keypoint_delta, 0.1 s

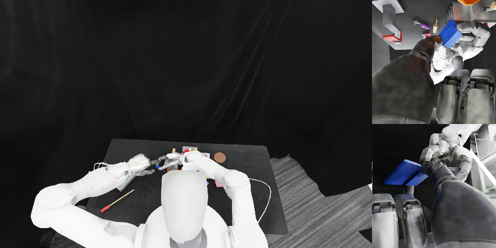R -158 1028 519, -79 -7 -61, 54 -56 -63, 28, tips -34 -76 201, -33 -112 199, -19 -75 100, -1 -79 94, 18 -86 82. L -180 1001 507, 52 81 26, 46 -53 72, 33, tips -45 74 198, -45 117 198, -27 76 99, -7 78 93, 13 87 85. Camera 1209, 0 77 64, 100 0 0

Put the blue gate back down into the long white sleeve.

R500500500507493492493507509t500500500i500499500 L501500500497503497501498503
